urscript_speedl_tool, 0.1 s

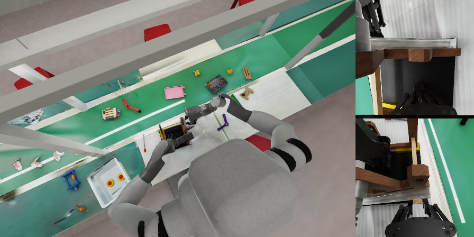R 52 962 273, -68 70 -22, -31 0 95, 21. L -17 993 167, 16 93 34, 37 26 -89, 4. Camera 1014, 0 96 29, 100 0 0

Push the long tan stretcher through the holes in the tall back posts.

speedl(in_tool([0.000, 0.000, 0.000, 0.00, 0.00, 0.00]), a=5) # right
rq_move(139) # right
speedl(in_tool([0.000, 0.000, 0.000, 0.00, 0.00, 0.00]), a=5) # left
rq_move(237) # left
